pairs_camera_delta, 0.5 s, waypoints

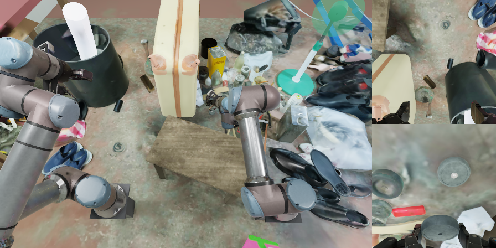R 192 -173 1556, -21 -18 96, -94 30 -15, 55. L -409 -174 815, 5 -2 100, -100 -2 5, 88. Camera 1349, -1 -49 -87

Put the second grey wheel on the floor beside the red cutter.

R: position x=-1 y=+29 z=+48 rotation rx=+0.0 ry=+0.0 rz=+0.1 grip=-41
